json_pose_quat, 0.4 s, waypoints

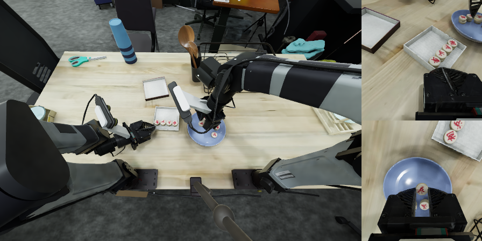R 214 -30 64, -13 20 -97, 92 38 -5, 24. L 206 180 31, 52 -77 -37, -79 -60 13, 0. Camera 21 65 525, 40 -1 -92, 0 -100 2
{"right": {"position": [0.214, -0.030, 0.064], "rotation": [0.112, -0.555, -0.823, -0.046], "gripper": 0.024}, "left": {"position": [0.206, 0.180, 0.031], "rotation": [0.299, 0.756, -0.335, 0.476], "gripper": 0.000}}

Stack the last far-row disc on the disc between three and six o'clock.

{"right": {"position": [0.177, -0.089, 0.051], "rotation": [0.122, -0.376, -0.918, -0.038], "gripper": 0.016}, "left": {"position": [0.204, 0.181, 0.026], "rotation": [0.295, 0.763, -0.336, 0.467]}}
